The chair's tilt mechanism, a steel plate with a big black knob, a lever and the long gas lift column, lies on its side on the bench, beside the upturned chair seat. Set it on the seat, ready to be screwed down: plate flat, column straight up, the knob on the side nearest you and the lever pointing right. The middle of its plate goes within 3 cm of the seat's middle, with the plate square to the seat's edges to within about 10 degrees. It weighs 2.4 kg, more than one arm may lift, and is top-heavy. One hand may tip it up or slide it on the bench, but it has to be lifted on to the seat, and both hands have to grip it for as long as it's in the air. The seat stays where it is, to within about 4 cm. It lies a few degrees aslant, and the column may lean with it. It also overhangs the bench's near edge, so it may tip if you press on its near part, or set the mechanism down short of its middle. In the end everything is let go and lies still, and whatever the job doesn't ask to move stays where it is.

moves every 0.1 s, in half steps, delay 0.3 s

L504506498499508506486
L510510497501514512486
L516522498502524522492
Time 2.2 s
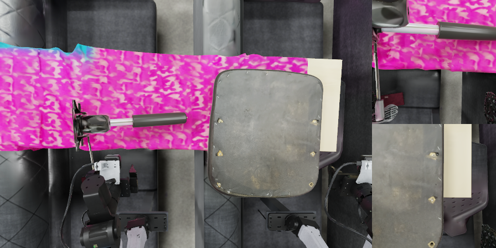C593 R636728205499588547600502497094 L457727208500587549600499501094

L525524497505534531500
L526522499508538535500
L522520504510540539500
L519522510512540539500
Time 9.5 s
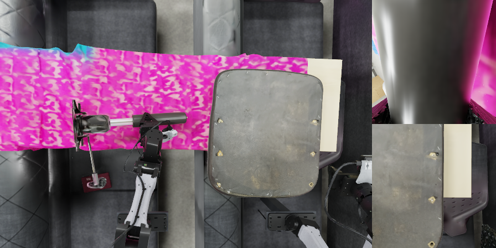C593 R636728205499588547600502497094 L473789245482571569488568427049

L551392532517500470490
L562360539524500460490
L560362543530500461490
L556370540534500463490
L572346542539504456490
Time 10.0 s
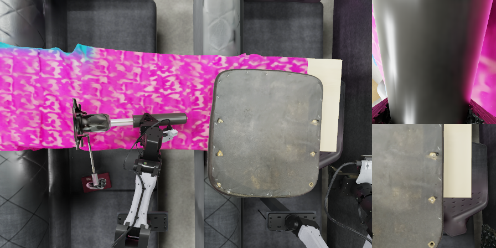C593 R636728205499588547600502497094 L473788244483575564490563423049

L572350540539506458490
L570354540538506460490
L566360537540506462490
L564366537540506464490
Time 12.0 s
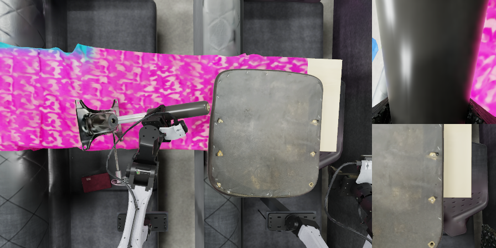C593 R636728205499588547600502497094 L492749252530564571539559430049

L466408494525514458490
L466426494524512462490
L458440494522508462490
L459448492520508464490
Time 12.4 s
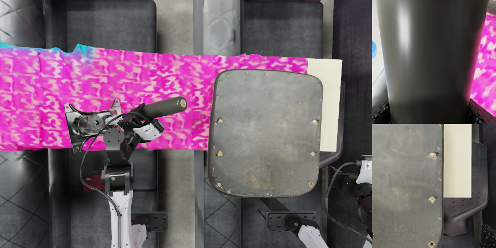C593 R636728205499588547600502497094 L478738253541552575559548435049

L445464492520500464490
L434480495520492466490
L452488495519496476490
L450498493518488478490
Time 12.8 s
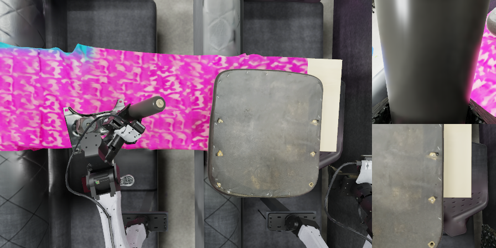C593 R636728205499588547600502497094 L469733252548541578570535438049

L445508492516482478490
L437518491517472474490
L429526490515466473490
L446524494512472485490
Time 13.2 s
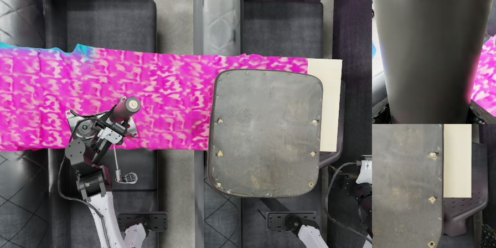C593 R636728205499588547600502497094 L460731252548529583580524446049

L452520497515470490490
L456502499526470499490
L500500500500500500490
L500500500500500500490
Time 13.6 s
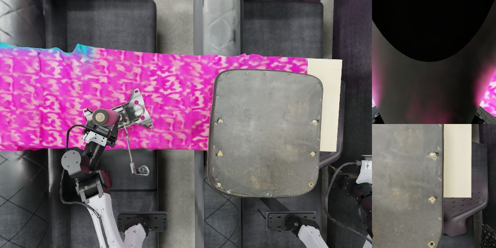C593 R636728205499588547600502497094 L452735250541521589590504458049

L494498501
L494500501
L492500501
L492500501
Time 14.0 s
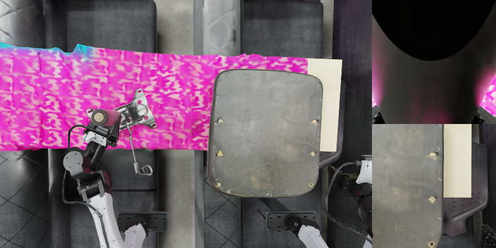C593 R636728205499588547600502497094 L453736250540520589591501459049

L494502499504490500490
L494506497508480499490
L496512496515466496490
L495516491519454494490
L489518489521446490490
L483524488521442490490
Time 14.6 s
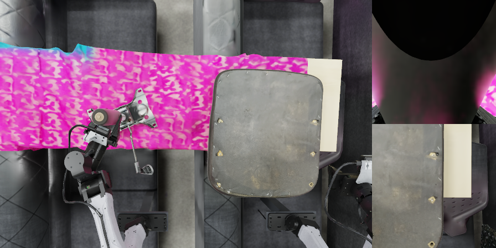C593 R636728205499588547600502497094 L453736250538519590592502460049

L479526488519438494490
L475528487512434497490
L471528487508428499490
L465530484504426500490
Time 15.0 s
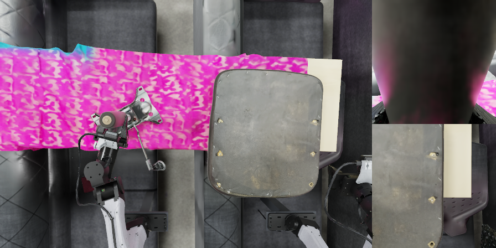C593 R636728205499588547600502497094 L458736249523509597597501476049

L460530480502422500490
L454530477500420502490
L451530473500418502490
L447532468500416502490
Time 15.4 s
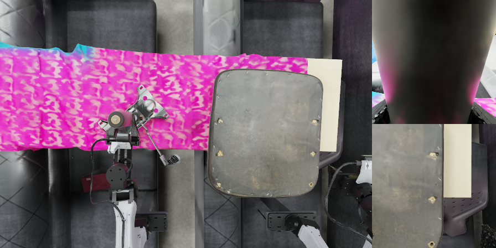C593 R636728205499588547600502497094 L463735249503504600600501497049

L443532466498414502490
L437532467498412502490
L433532471498424502490
L433532471498426502490
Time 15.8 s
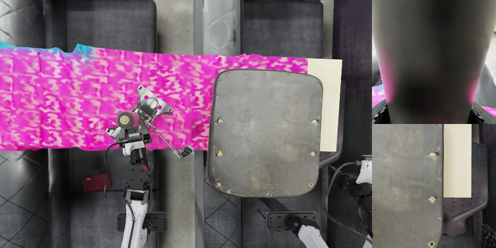C593 R636728205499588547600502497094 L467735248481503598598501519049

L435532467498424502490
L437532467498428502490
L444530464496432504490
L448530462496436502490
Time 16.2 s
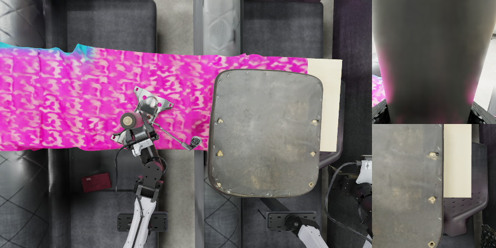C593 R636728205499588547600502497094 L468735247461503592592501539048

L448530462496444502490
L447530464496452504490
L453532469496460502490
L459530473496466504490
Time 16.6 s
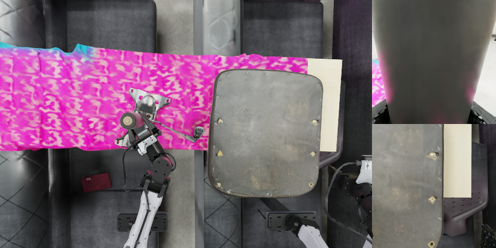C593 R636728205499588547600502497094 L467735247446502584584501554048

L462530476496470504490
L464530476496472504490
L466530478496472502490
L468530479496476502490
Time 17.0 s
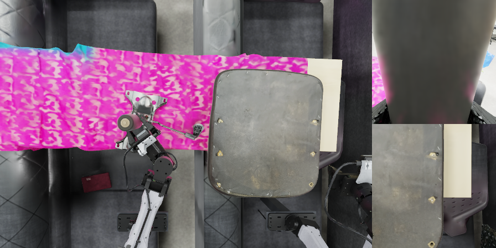C593 R636728205499588547600502497094 L465735245440502580580501560048

L470528479494480501490
L474528481494482501490
L480528482494486499490
L480528482492486499490
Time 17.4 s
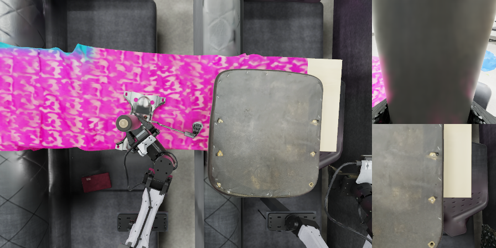C593 R636728205499588547600502497094 L464735245437500577577501563049

L484528484492490499490
L485528486492492499490
L487528487492492499490
L487528489492494499490
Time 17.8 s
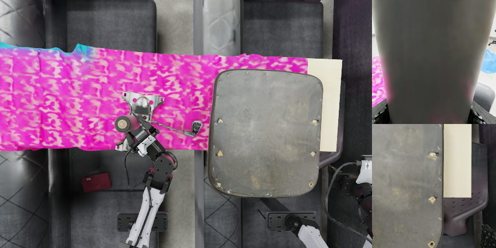C593 R636728205499588547600502497094 L463735244434500575575501566049

L487528489492494499490
R473500509506496503472 L494516499496500502532
R446500520510490505472 L501502508498506504532
R421500526513488507486 L501500508497512506527
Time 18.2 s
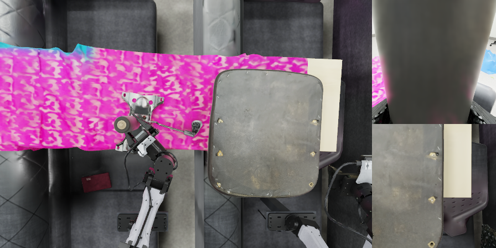C593 R636728205499588547600502497094 L463735244434500575575500566049

R413492525519490508500 L508504515489522513500
R415486523523494509500 L512512515482528516500
R442482518521498506500 L516514516480530518500
R444482518521500506500 L522510516480536518500
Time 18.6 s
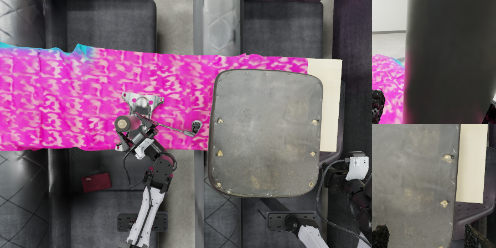C593 R626730208493588547600504506066 L461733243431497572572491569079

R438484520521500506500 L523502514482540518500
R419486520521496506500 L525498513484546518500
R442484516519500506500 L527500513484542518500
R444482516521502506500 L531504515482542518500
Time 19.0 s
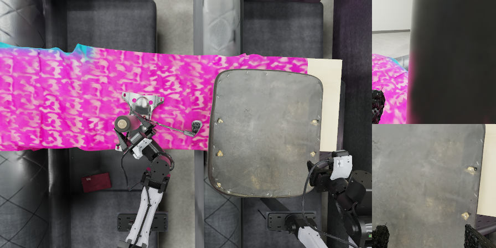C593 R614730210487584552599507512066 L460735244434497575575492565079

R438484516521502508500 L531506515482544520500
R420484516523498509500 L529508513482546520500
R442482516519502508500 L529510511482542520500
R444482518521502508500 L533512512482542520500
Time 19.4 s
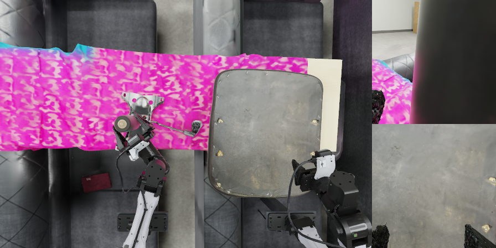C593 R602731211482581555598508519066 L460734244442496581581491557079

R438484518521502510500 L535514510482544520500
R418490515521498510500 L533516508482546522500
R438486516519500510500 L533516508482540522500
R439486522519502510500 L536516506482540522500
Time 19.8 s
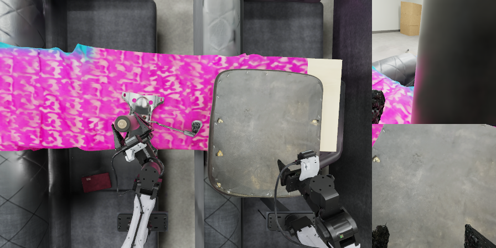C593 R591732212478578559597510524066 L460733245451495587587490548079

R433492523519502510500 L536516504482542522500
R413500521519498508500 L536516504482546522500
R433502521515500508500 L536518502482542522500
R435498525517502508500 L536520502482542520500
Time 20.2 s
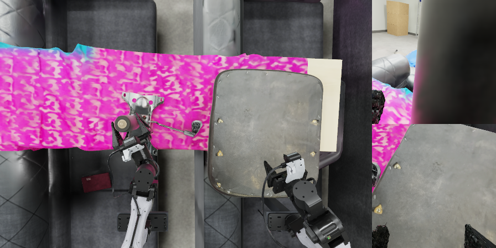C593 R580731212472573563595511530066 L460732246460494591591491539079

R429496525519502510500 L536522500484542520500
R411498521519498510500 L536522500484544520500
R429500521515500510500 L536524498484540520500
R431500523517500510500 L537522496484540520500
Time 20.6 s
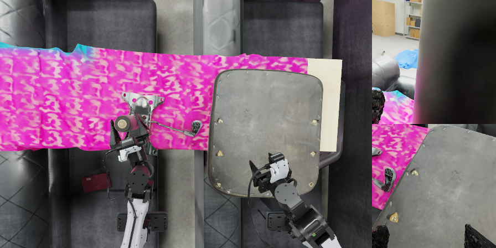C593 R568733212467569565593511535066 L461732246470493595595492529079

R427498522519498512500 L537522494486542521500
R411502521521496512500 L537522494486546521500
R428500518517498512500 L537522492486540519500
R427500520517498512500 L537522492486540519500
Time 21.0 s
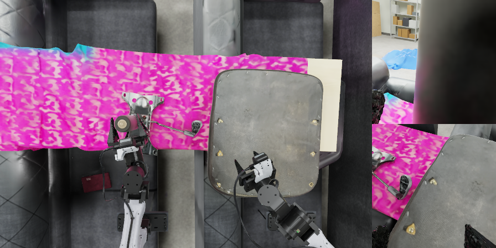C593 R557735213463564567591512540066 L461732247480493598598493519079

R423496522519498512500 L535522490488542519500
R409502521521494514500 L535522490488546519500
R426500516517496512500 L536522488488540519500
R426498518519496512500 L536522488488540517500
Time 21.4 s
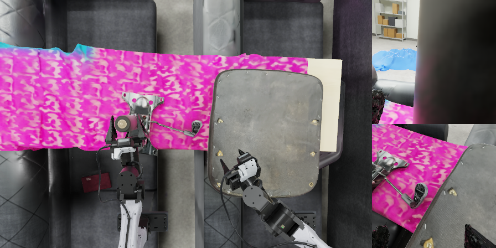C593 R545738214457559568589512545066 L462732247491492599599494508079

R421496522521494512500 L536522488490542517500
R407502522523492512500 L533520489490546517500
R426498518519492510500 L533520489490540517500
R423490520523492512500 L535520492492542517500
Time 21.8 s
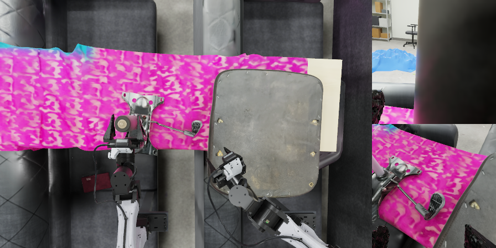C593 R534741215452554569586513549066 L463732247503492600600495496079

R417482523524490517500 L535518494492544517500
R403486526526488517500 L535516494494548515500
R419482522523490514500 L533510493496542516500
R415474521524488517500 L533508491498544516500
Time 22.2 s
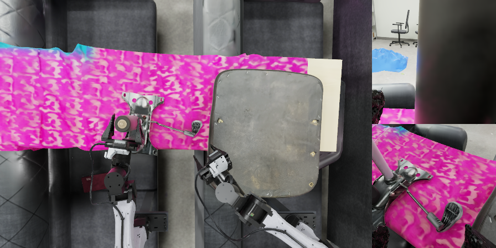C593 R523746217448550569583512554066 L463732247515493599599495485079

R409468523528486521500 L533504489500546516500
R395474527530482523500 L533502489500550516500
R414480517524484519500 L532500487502544516500
R414482519524482519500 L530500485502544514500
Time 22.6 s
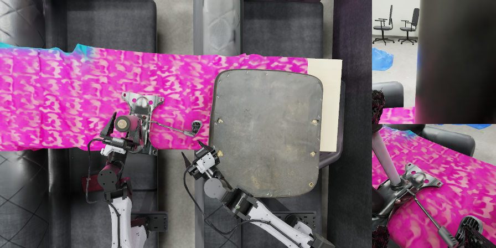C593 R513751220444545569580509559066 L464734247528494596596494472079

R407474522526480521500 L530498483504548515500
R395476527530478523500 L530498483504554515500
R420478518524482519500 L528498483504544515500
R424484518524480517500 L526498479504540515500
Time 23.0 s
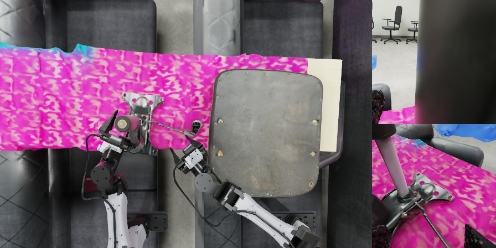C593 R503755224438537569576508564066 L465734247540494591591494459079

R421478524526480519500 L524498478504538515500
R414476531528478521500 L524500480505538513500
R429484527524482519500 L524502480505534513500
R442486520520482516500 L522502480505528513500
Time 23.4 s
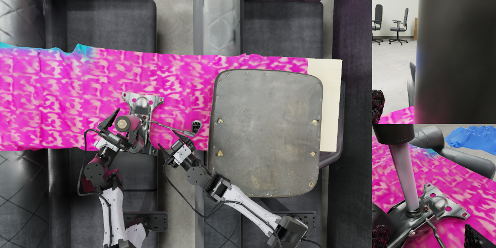C593 R492759227431529566571506571066 L466733248552493585585495447079

R451478523520486516500 L520502480505524513500
R457472526520486516500 L520502480502522514500
R465476524519490514500 L518506482502520514500
R472480521515490512500 L518506484503520512500
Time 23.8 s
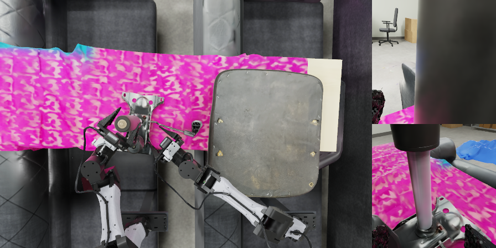C593 R482762230424521562564504577066 L467733247558493581581495441079

R474482517515492512500 L518510484501518512500
R474482517513492509500 L516514486499514510500
R476484518513492509500 L513516489497510508500
R478486518513492509500 L509512493498508504500
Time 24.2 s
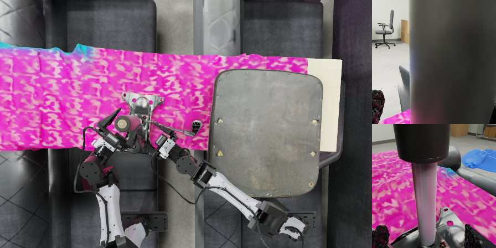C593 R477761232421516560561502580066 L467731247561492579579498438079

R482488516511494509500 L504506496
R487488513509496509500
R491484509509496509500
R493482509509498509500
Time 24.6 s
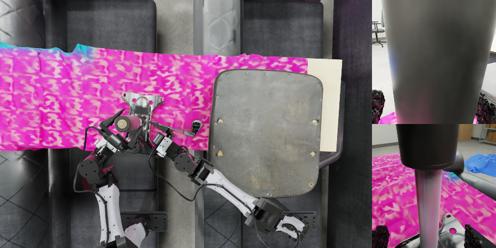C593 R475762234419513558558501581066 L469733245566495575575500434079

R493480509509498509500
R493482509509498507500
R495486508507498507500
R497492506504498504500
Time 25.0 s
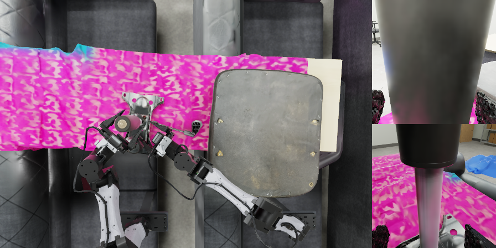C593 R474762234419512557558501582066 L469733245567495574575501433079

R498496502
hold
hold
hold
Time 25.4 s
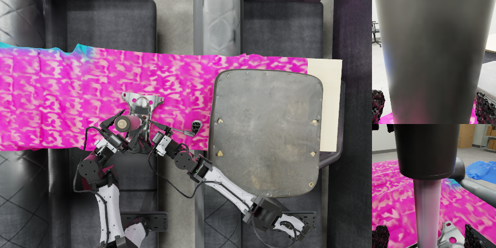C593 R473760235418508557557500582066 L469733245566495575575501433079

hold
hold
R483502510502500500500 L498500500500498500460
R472502519502498502500 L498500500500496500460
R465506522502498502500 L496500502500494500460
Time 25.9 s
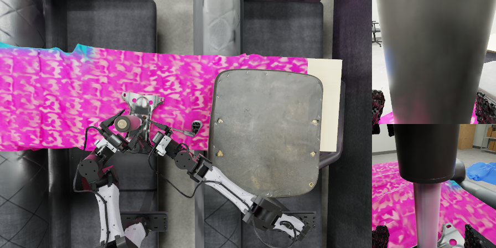C593 R473760235418507557557500582066 L469733245566495575575501433079

R476518516 L494500503500492500460
R482524514497500494500 L494500503500492500460
R486526515497500494500 L494500503500492500460
R486524515497500494500 L494500503500492500490
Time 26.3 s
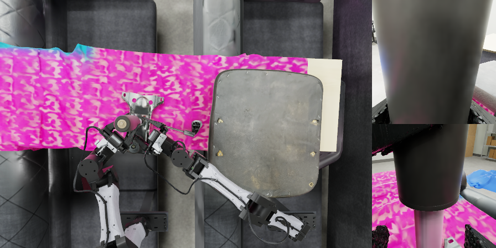C593 R468757238417501556556500583066 L469733245567495574574500433049

R487526513497498494500 L494500503500492500490
R489528513495498491500 L494500503500492500490
R489528513495500491500 L494500503500494500490
R491528513495500491500 L494500503500494500490
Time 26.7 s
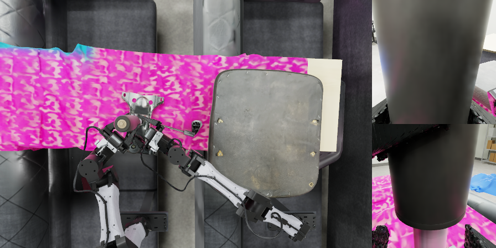C593 R465756240417498556556500583066 L469733245567495574574500433049

R495528510495500491500 L494500503500494500490
R499530506493500489500 L494500503500494500490
R502530504493500489500 L494500503500494500490
R502526504493500491500 L494500503
